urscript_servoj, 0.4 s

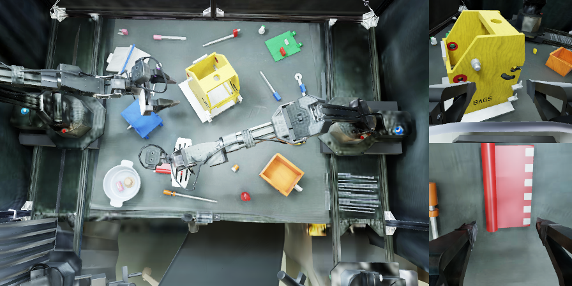R joints 15 44 -28 -4 59 23, -153 101 34, -2 24 -97, 100 -8 -4, 62. L joints 10 -24 63 4 -18 -11, 58 110 184, 12 -92 -38, -97 -18 14, 63. Camera -267 -11 1064, 19 0 -98, 2 -100 1
servoj([0.2694, 0.7708, -0.4963, -0.0705, 1.0297, 0.4032]) # right
rq_move(2) # right
servoj([0.1798, -0.4212, 1.0962, 0.0767, -0.3085, -0.1989]) # left
rq_move(0) # left

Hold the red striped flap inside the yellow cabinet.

servoj([0.2614, 0.7772, -0.4989, -0.0784, 1.0174, 0.3962]) # right
rq_move(1) # right
